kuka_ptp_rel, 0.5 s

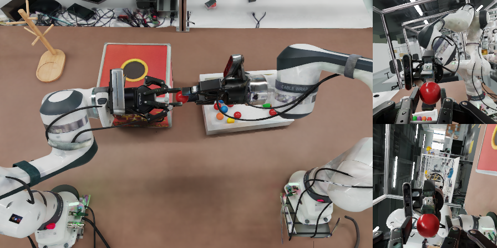R joints 42 -28 9 -150 126 127 -54, 244 -11 473, -1 100 0, 17 0 -99, 53. L joints -27 -30 -24 -150 -129 124 140, 239 11 473, 1 -100 0, -98 -1 -18, 35. Camera -73 23 1027, 38 -5 -92, -9 -100 2

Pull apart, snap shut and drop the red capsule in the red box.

R: PTP_REL {A1 0.05, A2 0.01, A3 -0.14, A4 -0.09, A5 0.02, A6 -0.23, A7 -0.10}
R: GRIP(51.7)
L: PTP_REL {A1 -0.01, A2 0.00, A3 0.00, A4 0.00, A5 0.00, A6 0.09, A7 0.00}
L: GRIP(0.2)
